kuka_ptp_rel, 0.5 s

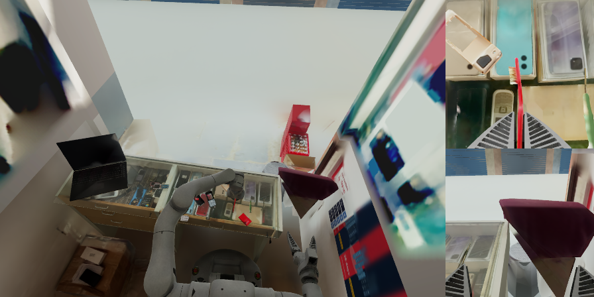R joints -143 3 30 -163 26 -23 5, 344 -367 167, 93 -11 -36, -12 -99 0, 119. L joints -25 11 111 -65 -163 37 58, 593 -23 62, 22 -3 -97, -12 -99 0, 8. Camera -76 35 1283, 67 3 -74, 7 -100 2

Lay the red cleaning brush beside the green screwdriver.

L: PTP_REL {A1 2.95, A2 -3.63, A3 2.78, A4 4.22, A5 1.25, A6 -2.58, A7 -3.17}
L: GRIP(0.0)
